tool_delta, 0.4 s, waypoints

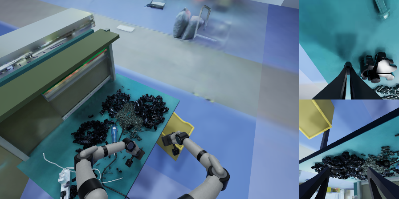R 159 1061 555, -22 87 45, -91 -1 -42, 58. L -41 1181 487, 15 97 21, -82 0 58, 5. Camera 1209, 2 75 66, 100 -3 0

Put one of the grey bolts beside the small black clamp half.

R500500501501500500501 L499499510500500499495
